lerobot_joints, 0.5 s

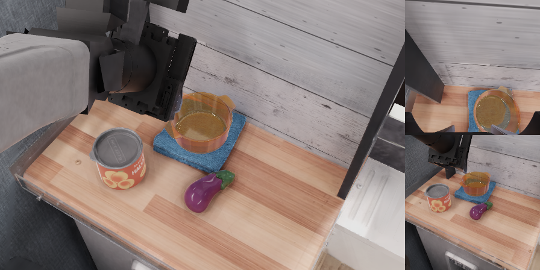R joints 22 82 45 -8 14 11, 338 99 89, 72 2 -69, 7 -100 4, 52. Camera 10 -169 600, 49 30 -81, 52 -85 0
{"j1.pos": 21.9, "j2.pos": 81.6, "j3.pos": 44.5, "j4.pos": -8.5, "j5.pos": 14.3, "j6.pos": 11.0, "grip.pos": 70}

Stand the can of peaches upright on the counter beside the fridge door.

{"j1.pos": 31.5, "j2.pos": 53.6, "j3.pos": 33.8, "j4.pos": -31.3, "j5.pos": 11.1, "j6.pos": 14.7, "grip.pos": 100}
